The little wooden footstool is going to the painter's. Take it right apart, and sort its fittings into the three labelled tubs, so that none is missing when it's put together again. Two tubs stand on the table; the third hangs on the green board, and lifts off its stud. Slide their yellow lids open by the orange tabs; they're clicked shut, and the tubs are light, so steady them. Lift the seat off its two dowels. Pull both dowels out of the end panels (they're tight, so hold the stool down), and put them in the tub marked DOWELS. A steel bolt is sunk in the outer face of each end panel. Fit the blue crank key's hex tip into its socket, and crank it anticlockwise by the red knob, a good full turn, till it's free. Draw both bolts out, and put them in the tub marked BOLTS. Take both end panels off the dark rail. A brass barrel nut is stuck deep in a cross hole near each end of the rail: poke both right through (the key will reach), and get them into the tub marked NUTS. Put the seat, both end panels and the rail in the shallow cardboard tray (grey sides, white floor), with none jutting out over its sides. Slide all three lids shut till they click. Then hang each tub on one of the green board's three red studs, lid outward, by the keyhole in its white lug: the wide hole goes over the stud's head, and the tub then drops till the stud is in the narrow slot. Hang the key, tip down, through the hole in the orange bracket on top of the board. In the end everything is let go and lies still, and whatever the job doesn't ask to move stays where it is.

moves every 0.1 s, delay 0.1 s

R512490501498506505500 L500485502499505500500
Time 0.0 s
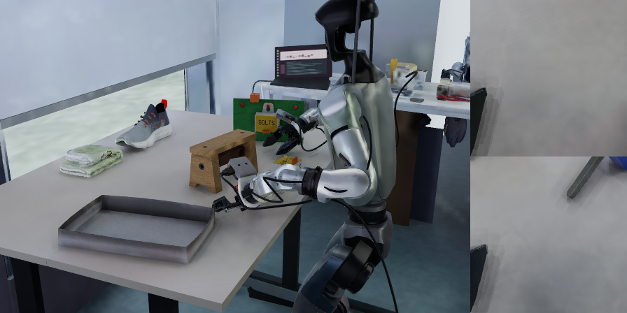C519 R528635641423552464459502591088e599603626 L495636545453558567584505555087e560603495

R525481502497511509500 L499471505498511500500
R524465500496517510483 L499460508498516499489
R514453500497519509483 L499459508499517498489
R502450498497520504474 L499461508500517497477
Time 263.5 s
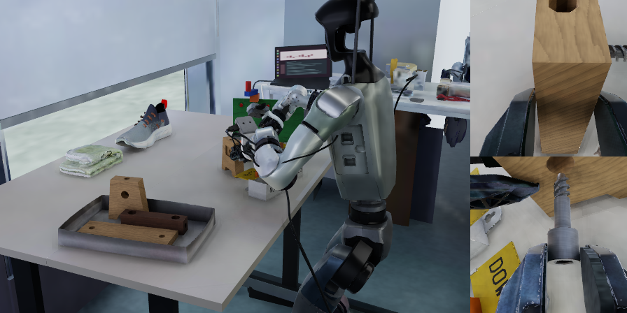C519 R517623615448556435459550576018e580597632 L499624603460550577589502545028e522605522

R527489511516496494490 L497474496500496501490
R527491508515496494490 L493465492499491501490
R520494505510497495490 L494470492498491501490
R520496506511498495490 L494476484498490500490
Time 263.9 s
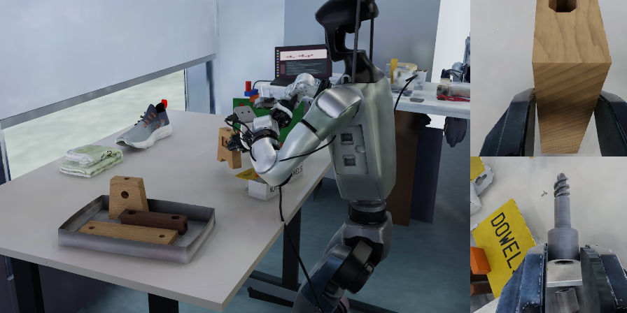C519 R524620619454568444458539582018e584592635 L497617602455550574587504550028e521603524

R522497507512497494490 L491479475498488499490
R519497507511498496490 L492481478499491499490
R518498506510498496490 L492485474499491499490
R519500506510498495490 L491488468500490499490
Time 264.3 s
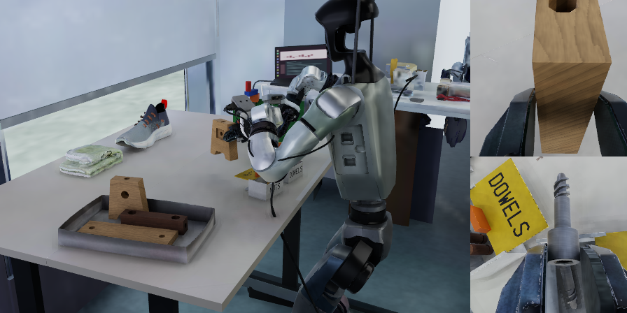C519 R532618622461579453457529585018e589587637 L494608594445551566579505561028e519601524

R520499509511499495490 L489489465500489499490
R521501508511499495490e515483503 L489491465501490499490
R521501509511498496490e516482502 L489493463501490499490
R520501508511498496490 L489495463501490499490
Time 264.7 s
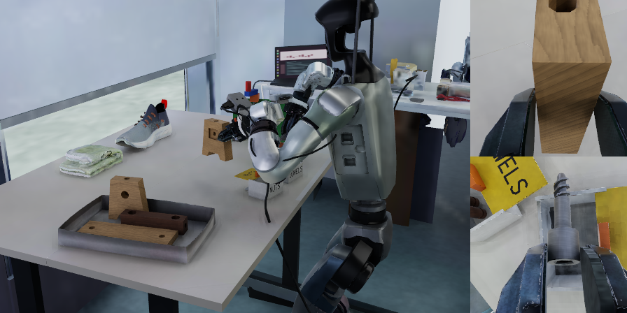C519 R540618624467587463457521588018e593583638 L490605582438552558570505571028e520599516

R511501504507498498490 L488494464502490499490
R503500503504500500490 L487495463502490499490e515486467
R500500503 L487496463502490499490e517485467
R500500504 L487496464503491500490
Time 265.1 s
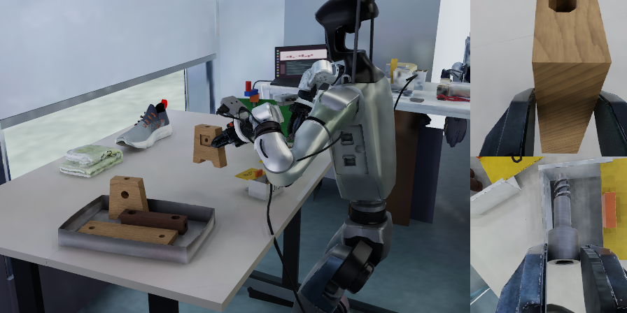C519 R544618625470590469454515588018e596580639 L485605567431553549560504580028e525596505

R500501503 L486496465504491500490
R500501504e502492501 L484495463502490502490
R500501504e502491501 L481495461501489504490
L481498459501489503490
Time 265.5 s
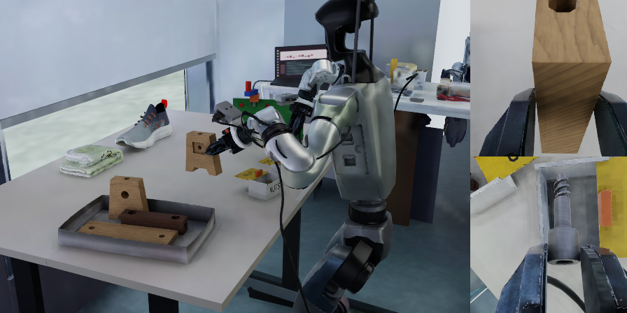C519 R544618626470590470455514588018e597579639 L482605555428554544552501585028e532593496

L481499460500489502490e521496486
L480500460500489503490e519496489
L480502460500489503490
L481503462500490503490
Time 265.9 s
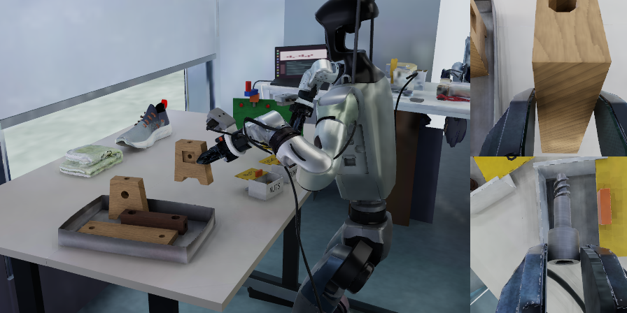C519 R544619626470590470455515588018e597578639 L477607541423553535542501591028e540593492

L486501473500493502490
Re501492501 L488503477500494502490
Re501492501 L490505479500494501490
L491507478499494501490
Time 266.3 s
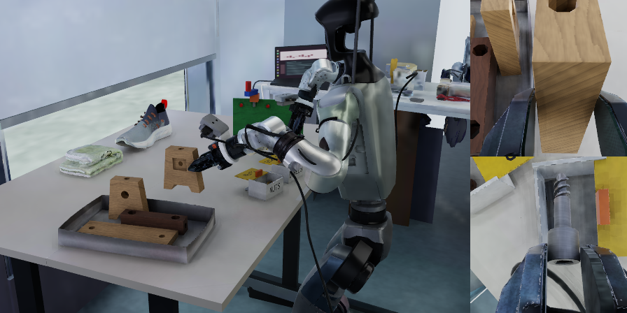C519 R544618626469590470455514588018e597577639 L473608533419551530535500594028e544594491

L492505482499495501490
L493504484499496501490
L494503487499496501490
L494504487499496501490
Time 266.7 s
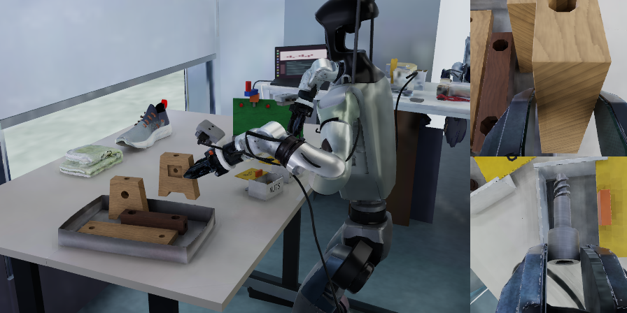C519 R544618626469590470455514588018e597576639 L471610528418551526531500595028e545594491

L495504488499496501490
L496505488499497500490
L496504489
Re500494500 L497503492
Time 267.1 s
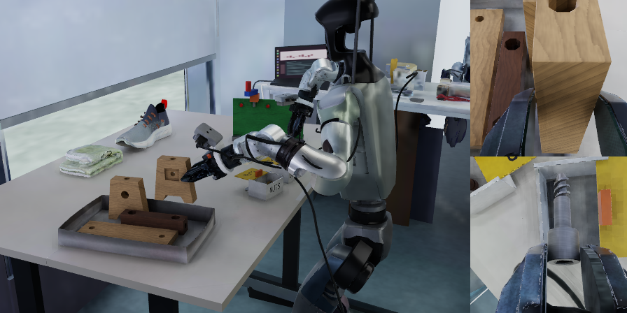C519 R544619626470590470455514588018e597576639 L469611525417550524528500596028e546595491

Re500494500 L498501493
L499500495
L499500495
L499500495
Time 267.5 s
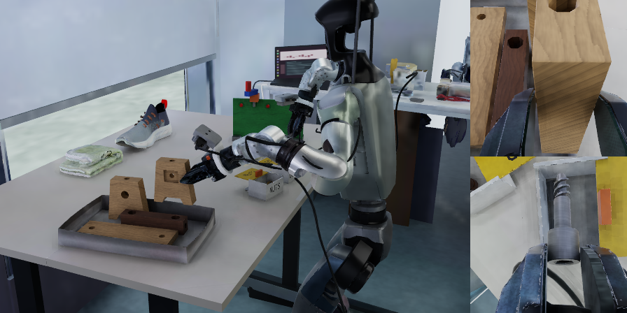C519 R544618626470590470455514588018e598574639 L469611525417550524528500596028e546595490

L499500495
L499500496
L499499498
hold
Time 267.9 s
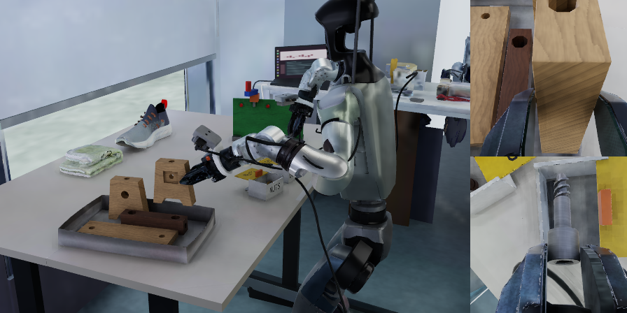C519 R544619626470590470455514588018e598574639 L469611524417551523527501596028e547594490

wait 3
R499506498 L500510499
R498511497 L501519498499499500490
R499510497 L501518499
R500510498 L502517500
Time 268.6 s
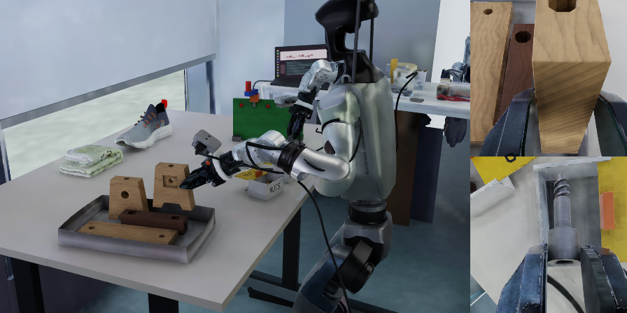C519 R543620625469590470455514588018e597575639 L469614523416550522526502596028e548595491

R500510498 L502515501
R499511498 L502516500
R499509499 L501513501
R500506500 L501509501
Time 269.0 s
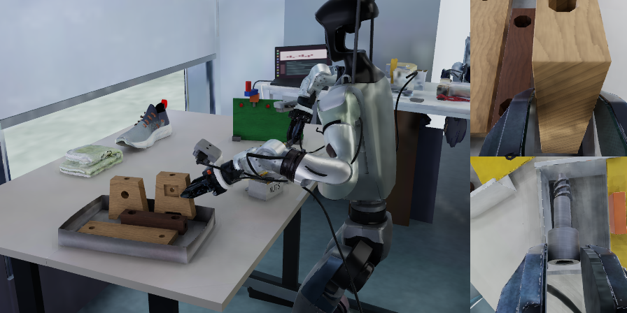C519 R543623624469590469456515588018e597578639 L469619522416551521526502597028e549597491

R500506501 L502507501
R500508501 L502507502
R500509501 L501507502
R500506500 L501508502
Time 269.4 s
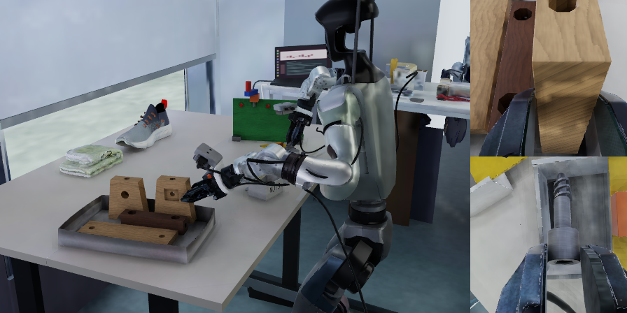C519 R543625624470590469456515588018e597579639 L469622522416551521526503597028e550598492

R500503500 L501508502
L501505503
L501503503
L501501503
